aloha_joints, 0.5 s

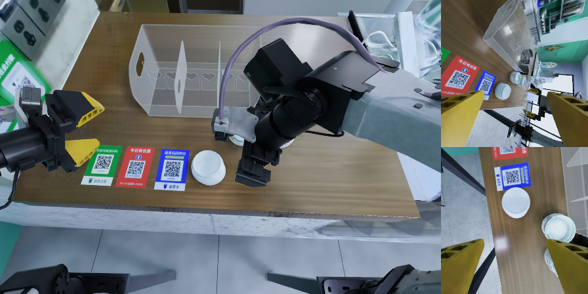R joints 38 97 80 -56 -16 -39, 266 -40 141, 5 40 -91, 99 -17 -2, 93. L joints 9 53 42 -29 42 -49, 281 243 211, 67 -57 -48, 23 -45 86, 94. Camera 59 4 557, 47 1 -88, 1 -100 0
[0.158, 0.930, 0.733, -0.501, 0.739, -0.863, 1.00, 0.667, 1.696, 1.405, -0.976, -0.275, -0.684, 0.99]

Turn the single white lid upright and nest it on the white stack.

done
